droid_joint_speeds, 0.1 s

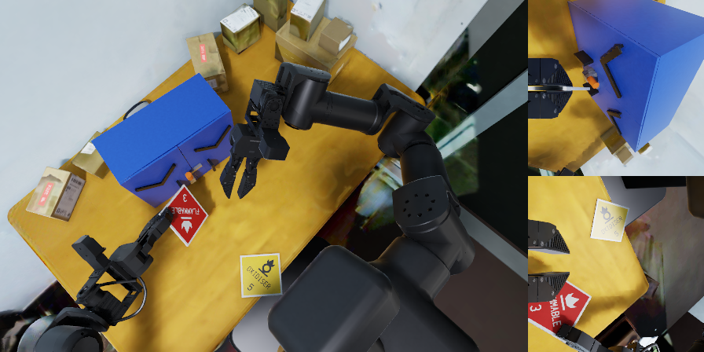R joints -40 -51 32 -113 -13 -5 93, 361 -78 245, -21 62 -75, 61 68 40, 25. L joints -38 63 -37 -113 105 47 0, 456 81 202, 31 -80 -51, -55 -59 59, 5. Camera 163 26 1028, 21 -22 -95, -73 -69 0

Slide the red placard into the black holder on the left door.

[-0.74, 0.10, 0.86, -0.12, 0.51, -0.59, -0.01, 0.77, -0.33, -0.21, -0.21, 0.01, 1.26, 0.06, 1.93, 1.00]
